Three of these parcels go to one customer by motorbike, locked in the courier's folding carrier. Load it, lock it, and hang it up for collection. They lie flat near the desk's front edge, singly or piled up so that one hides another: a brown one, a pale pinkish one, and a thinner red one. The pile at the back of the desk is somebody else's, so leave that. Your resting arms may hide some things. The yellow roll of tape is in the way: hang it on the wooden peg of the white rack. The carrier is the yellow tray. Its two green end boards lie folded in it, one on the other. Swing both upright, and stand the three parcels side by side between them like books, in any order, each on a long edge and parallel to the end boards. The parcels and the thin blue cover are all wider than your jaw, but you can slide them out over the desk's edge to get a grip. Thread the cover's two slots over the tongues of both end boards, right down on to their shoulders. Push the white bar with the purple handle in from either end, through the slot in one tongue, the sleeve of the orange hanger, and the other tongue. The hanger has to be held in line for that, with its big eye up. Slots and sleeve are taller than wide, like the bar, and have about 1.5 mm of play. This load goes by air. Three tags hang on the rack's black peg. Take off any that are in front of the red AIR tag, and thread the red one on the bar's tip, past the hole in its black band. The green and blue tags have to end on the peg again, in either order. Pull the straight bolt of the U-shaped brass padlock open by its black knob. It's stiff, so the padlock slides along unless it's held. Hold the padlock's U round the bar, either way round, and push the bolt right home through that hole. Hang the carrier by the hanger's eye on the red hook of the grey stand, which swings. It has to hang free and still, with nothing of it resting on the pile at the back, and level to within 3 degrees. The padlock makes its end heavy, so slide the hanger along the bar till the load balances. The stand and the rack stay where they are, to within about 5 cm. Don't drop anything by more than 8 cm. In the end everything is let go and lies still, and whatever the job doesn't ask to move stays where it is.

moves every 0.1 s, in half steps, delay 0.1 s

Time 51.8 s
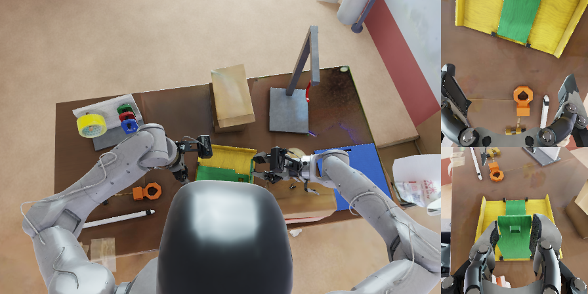C569 R528759332406531511513502599042e619706262 L479773332533594508519501402119e399720278

L509504498501510504500
Re499488508 L516504495500512503500
Re499484511 L516504495498510501500e506478521
L513502497498508501500e503470523
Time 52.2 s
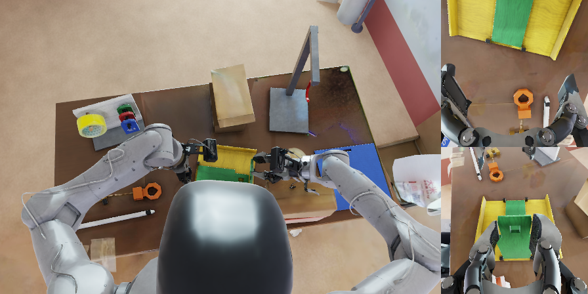C569 R528759332406531512513502599042e619705262 L481774331531595505512501401119e400717282

L508502501501506504500
L510502500500506503500
L515502496498508501500
L507500499e500480513
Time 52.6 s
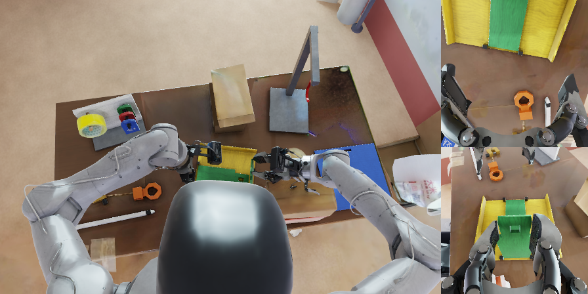C569 R528759332406531512513502599042e619704263 L483775330530595503507501400119e401714285

Le497480510
L495498507
hold
hold
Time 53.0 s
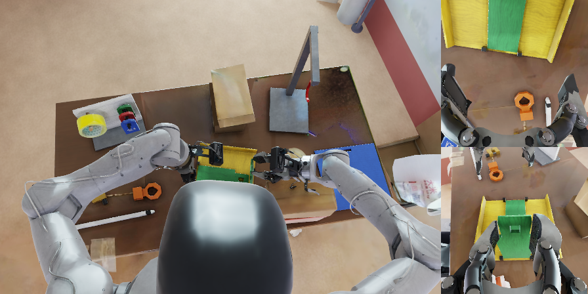C569 R528759332406531512513502599042e619704263 L484775330529596502506500400119e401712286

hold
R522500498502498516490 L498498501502500499473
R543498496504500530490 L500498500502500499473
R533502500501502520490 L521520504500506510482
R510504500 L541542511499512518500e567494546
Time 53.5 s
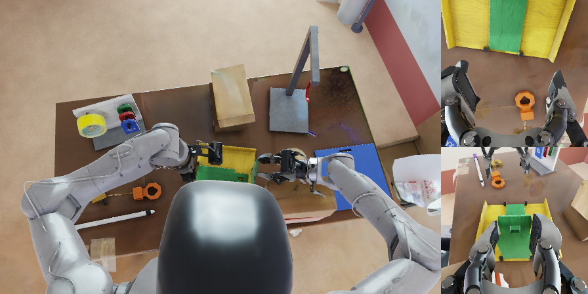C569 R533759331402518512512501599042e619707262 L484777331527596503505501400093e404711288

L547542508501514517500e567486546
Re499486508 L538540513502512519500
Re500482510 L544548514501512520500
L540542509500512516500
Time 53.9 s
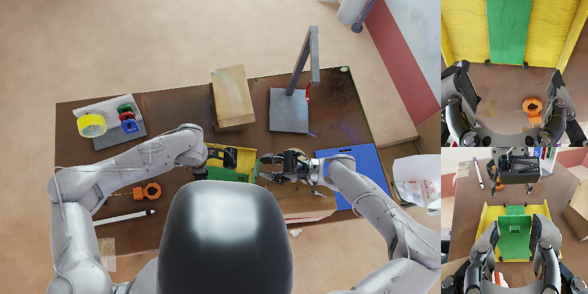C569 R533759331402517512512501599042e618706263 L492785333515599501497502400092e415711295

L531544506500508513500e560492521
L521548507500506510500e552490517
L518546506502506509500
L508526504501504504500
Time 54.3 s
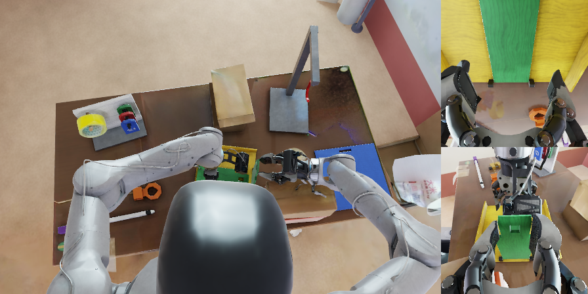C569 R533759331402518512512501599041e618705264 L498794334507600501491501400092e428711298

Re499484508 L504522499
Re499482511 L502528499
L501530494
L502524493e511498501
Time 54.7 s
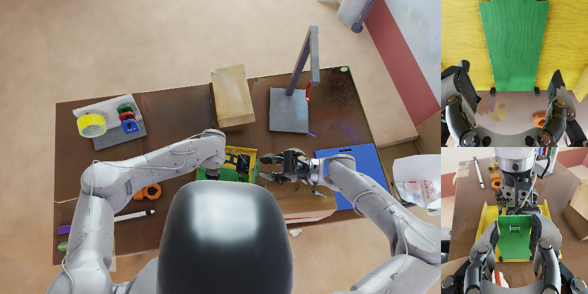C569 R533759331402518512512501599041e618703265 L499800335506600501489502401092e431712298

L502518496e511496504
L501514502
L501512502
Re499486508 L502514499
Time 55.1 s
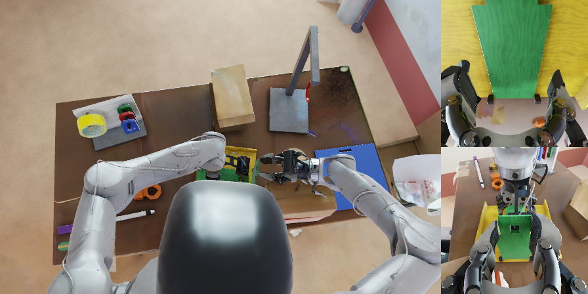C569 R533759331402518512512501599041e618703265 L499803335506600501489501401092e433712298

Re497484510 L502516496
L502510496
L502504496
L502502496
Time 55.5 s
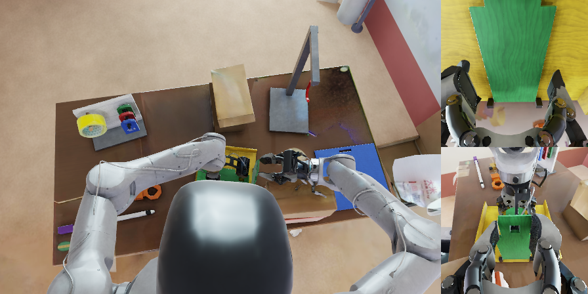C569 R533759331402518512512501599041e618701266 L499805335506600501489501401092e433713298

L502502496
L502502496
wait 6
R500500500499500498531 L500500500500500500460
R500500500499500498531 L500500500500500500460
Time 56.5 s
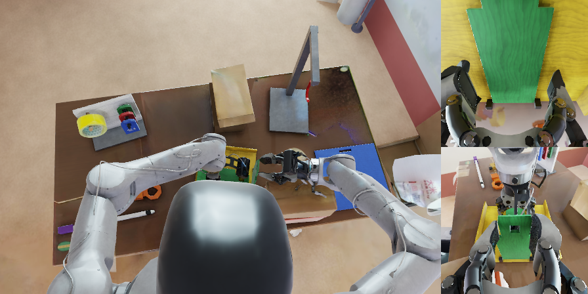C569 R533760331402519511512501599045e618701266 L499805334506600500489501401086e434713298

R500492503500502503522 L500500500500500500460
R499490506501502504505 L500500500498500501460
R501492504 L500500500498500501460
R499492506 L500500500500500500460
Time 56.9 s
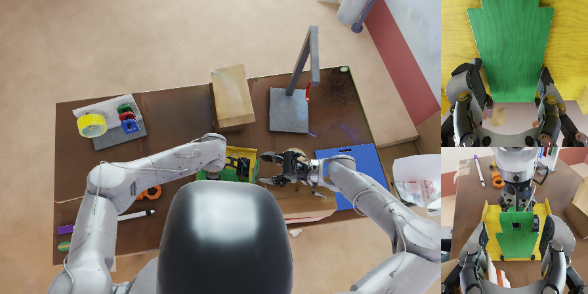C569 R533760331402519511512502599071e618701266 L499805334506600500489501401067e434713298

R498492504
R498492504
R498492504
R498492504
R498492504
R498492504
R500494503
